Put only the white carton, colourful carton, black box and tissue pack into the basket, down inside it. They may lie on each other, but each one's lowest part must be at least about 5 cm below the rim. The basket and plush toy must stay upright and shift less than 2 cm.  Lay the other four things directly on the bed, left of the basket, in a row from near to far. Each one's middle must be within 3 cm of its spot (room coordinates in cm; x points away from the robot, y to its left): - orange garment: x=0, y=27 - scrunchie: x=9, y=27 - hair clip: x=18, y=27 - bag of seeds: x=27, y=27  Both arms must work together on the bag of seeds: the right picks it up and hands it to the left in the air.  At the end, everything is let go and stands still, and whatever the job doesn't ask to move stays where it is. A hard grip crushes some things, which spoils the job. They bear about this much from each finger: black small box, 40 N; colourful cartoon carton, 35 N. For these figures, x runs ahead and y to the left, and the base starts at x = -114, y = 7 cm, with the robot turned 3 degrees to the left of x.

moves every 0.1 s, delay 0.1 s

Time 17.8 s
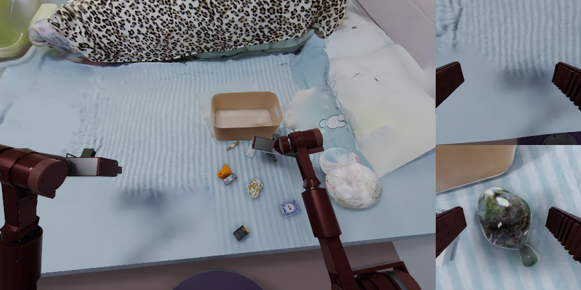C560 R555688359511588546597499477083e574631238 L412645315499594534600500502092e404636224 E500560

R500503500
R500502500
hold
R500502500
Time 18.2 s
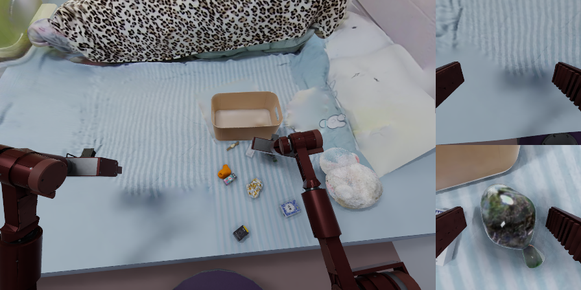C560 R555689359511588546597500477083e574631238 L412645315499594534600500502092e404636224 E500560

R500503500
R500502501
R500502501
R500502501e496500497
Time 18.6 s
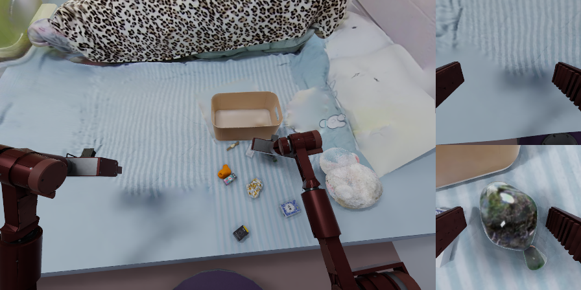C560 R555690359511588546597500477083e574631238 L412645315499594534600500502092e404636224 E500560

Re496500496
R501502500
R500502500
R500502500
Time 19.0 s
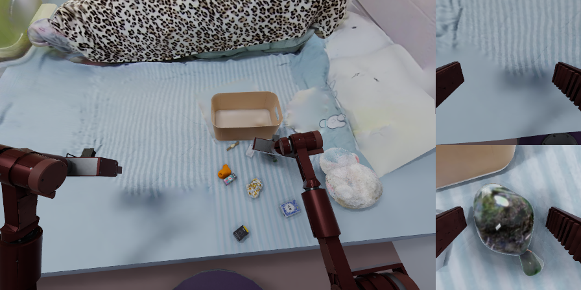C560 R556691359511588546597500477083e574631238 L412645315499594534600500502092e404636224 E500560

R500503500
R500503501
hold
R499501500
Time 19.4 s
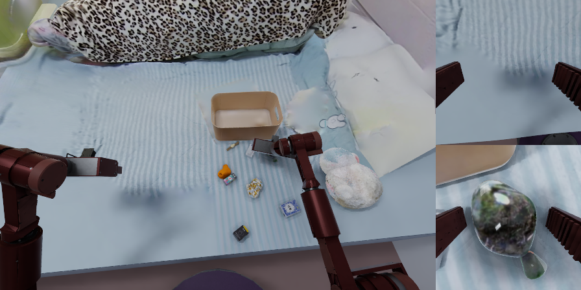C560 R556692359511588546597500477083e574631238 L412645315499594534600500502092e404636224 E500560

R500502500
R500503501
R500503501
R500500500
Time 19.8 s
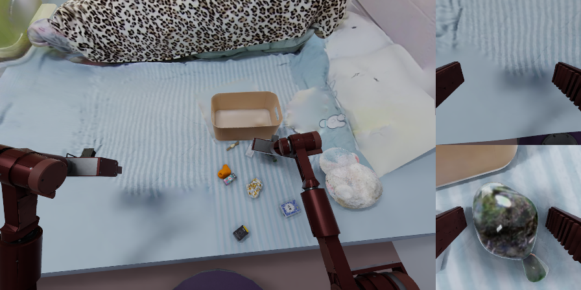C560 R555692360511588546597500477082e574631238 L412645315499594534600500502092e404636224 E500560

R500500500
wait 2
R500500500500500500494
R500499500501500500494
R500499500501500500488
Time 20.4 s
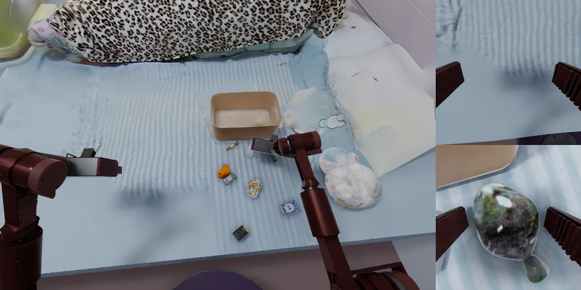C560 R555692360511588547597500477077e573631238 L412645315499594534600500502092e404636224 E500560

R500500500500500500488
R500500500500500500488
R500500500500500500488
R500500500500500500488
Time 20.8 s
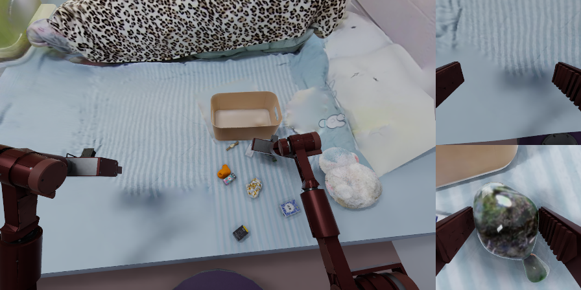C560 R555692360511588547597500477058e573631237 L412645315499594534600500502092e404636224 E500560

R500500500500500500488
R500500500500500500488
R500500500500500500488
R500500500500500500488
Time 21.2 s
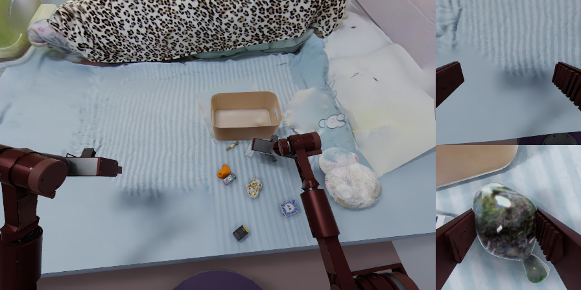C560 R555692360511588547597500477049e573631237 L412645315499594534600500502092e404636224 E500560

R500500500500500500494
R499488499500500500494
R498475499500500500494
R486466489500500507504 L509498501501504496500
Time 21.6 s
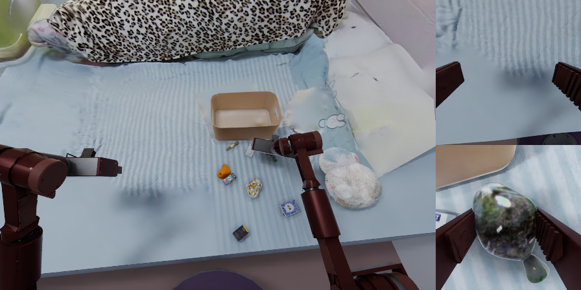C560 R556688359511588546597500477049e573631236 L412645315499594534600500502092e404636224 E500560

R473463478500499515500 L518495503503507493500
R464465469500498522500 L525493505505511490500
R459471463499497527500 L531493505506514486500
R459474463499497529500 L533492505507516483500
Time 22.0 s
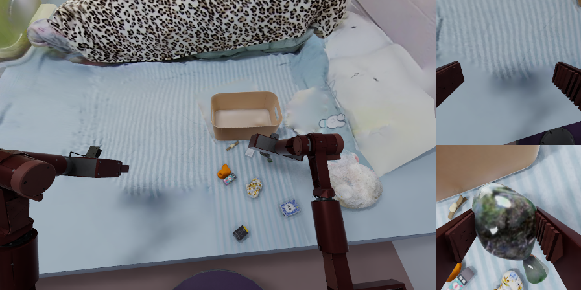C560 R541672347482587546593530480049e570633227 L422643317519590539598486485092e406637222 E500560

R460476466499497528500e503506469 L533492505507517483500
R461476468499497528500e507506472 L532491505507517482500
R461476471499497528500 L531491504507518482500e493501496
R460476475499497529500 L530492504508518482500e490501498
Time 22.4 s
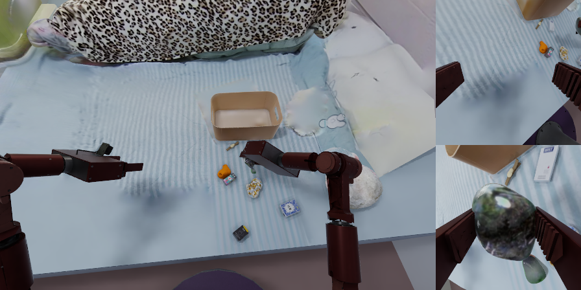C560 R523662333445572543573566483049e569634215 L438639319553575538582464456092e407637220 E500560

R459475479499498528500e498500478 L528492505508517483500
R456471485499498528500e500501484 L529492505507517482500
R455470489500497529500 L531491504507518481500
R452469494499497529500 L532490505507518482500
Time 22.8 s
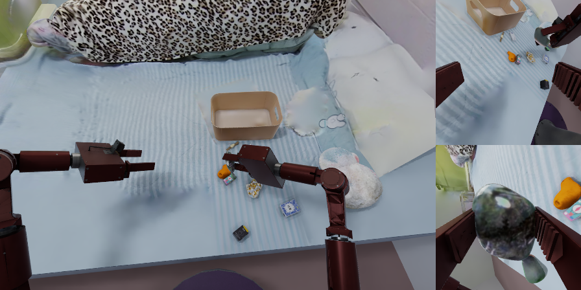C560 R504649326418542540539591486049e566634208 L450636321580554527555452432092e406637222 E500560

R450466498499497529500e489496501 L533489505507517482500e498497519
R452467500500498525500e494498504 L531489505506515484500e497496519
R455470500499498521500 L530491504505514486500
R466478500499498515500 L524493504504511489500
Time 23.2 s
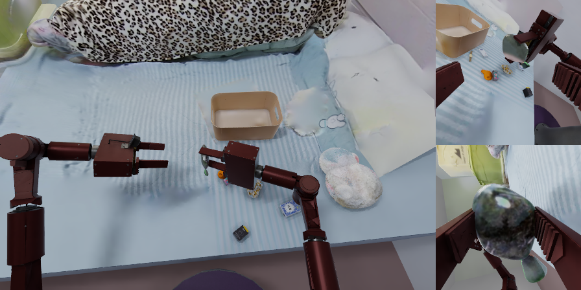C560 R484636325407509536503599485049e561632207 L464632323595530510525450417092e407636229 E500560

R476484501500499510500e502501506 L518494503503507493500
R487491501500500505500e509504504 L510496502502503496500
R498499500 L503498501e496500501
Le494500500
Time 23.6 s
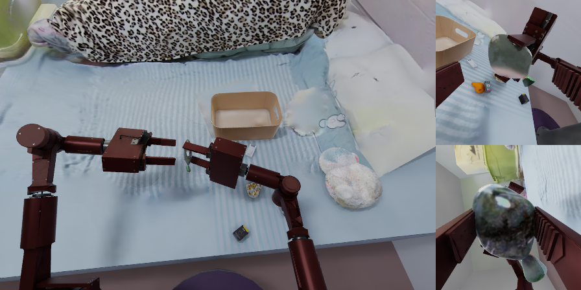C560 R476631325406500535494599485049e559632209 L470630324597523505516451414092e408635233 E500560

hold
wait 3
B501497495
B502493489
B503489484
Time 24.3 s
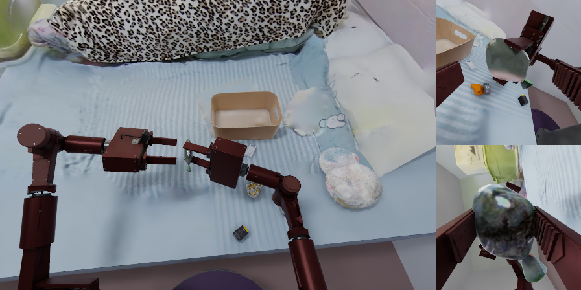C560 R477632325406500535494599485049e560632209 L470630324597523505515451414092e408635234 E500560

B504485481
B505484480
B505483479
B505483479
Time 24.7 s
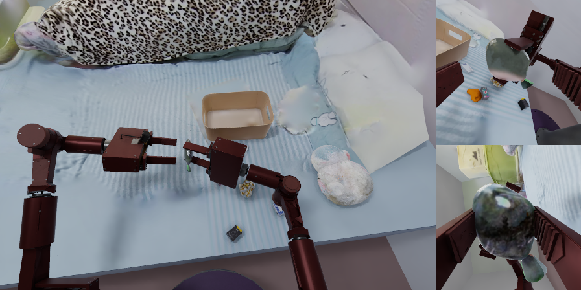C560 R477637322407500536494599485049e559637205 L470635321597523504515451414092e407640231 E500560

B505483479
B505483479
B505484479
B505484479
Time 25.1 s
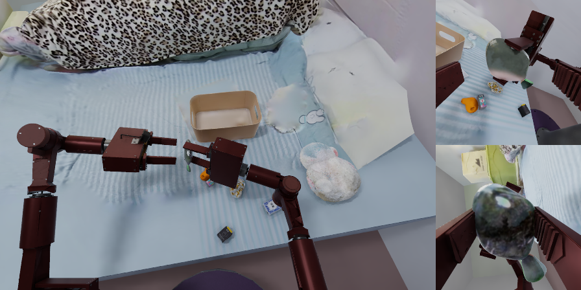C560 R478634323407500536494599485049e559635206 L471633322597523504515451414092e407637232 E500560

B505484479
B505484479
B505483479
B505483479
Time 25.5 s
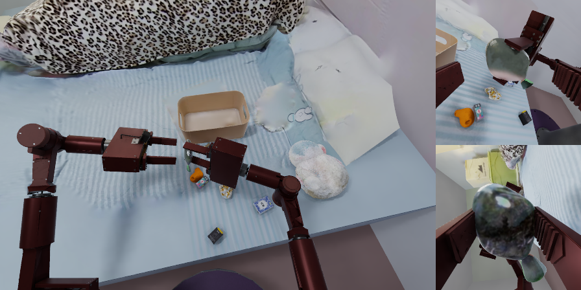C560 R478637327407500536494599485049e559637209 L471635326597523504515451414092e408640236 E500560

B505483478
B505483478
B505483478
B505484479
